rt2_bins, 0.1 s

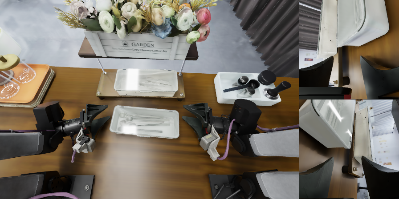R 251 -139 63, 22 96 -18, 40 8 91, 61. L 259 184 51, 31 -93 -22, -44 6 -89, 60. Camera 63 4 546, 46 0 -89, 0 -100 0

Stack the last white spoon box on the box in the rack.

0 128 128 128 128 129 127 75 128 128 128 128 128 127 78
